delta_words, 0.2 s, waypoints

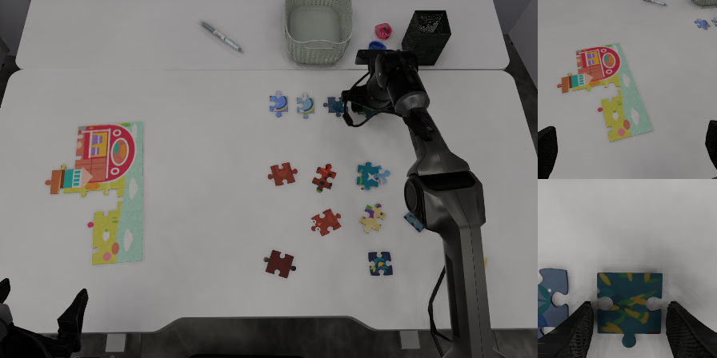R 240 847 581, 1 96 29, 100 0 -1, 49. L -294 618 115, 9 53 84, 99 2 -12, 100. Camera 863, 2 91 42, 100 -2 0

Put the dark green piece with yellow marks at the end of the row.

R left 3 away 3 tipaway 1 open 6 L tipaway 0
